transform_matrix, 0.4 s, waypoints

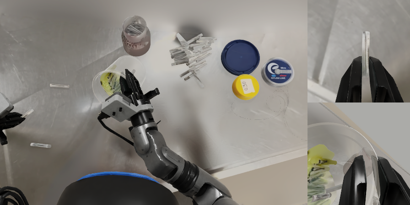R 324 48 143, 93 36 -5, 32 -73 60, 10. L 244 347 14, 35 -40 -84, -73 -69 2, 7. Camera 106 -21 700, 26 0 -96, 2 -100 0
right matrix: -0.180 0.320 0.930 0.324 0.577 -0.732 0.363 0.048 0.797 0.602 -0.053 0.143; gripper: 0.010
left matrix: 0.587 -0.728 0.355 0.244 -0.606 -0.685 -0.404 0.347 0.537 0.022 -0.843 0.014; gripper: 0.007

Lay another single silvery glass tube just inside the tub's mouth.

right matrix: -0.179 0.319 0.931 0.324 0.577 -0.732 0.362 0.048 0.797 0.602 -0.053 0.143; gripper: 0.000
left matrix: 0.499 -0.807 0.315 0.255 -0.592 -0.583 -0.557 0.218 0.634 0.091 -0.768 0.127; gripper: 0.000
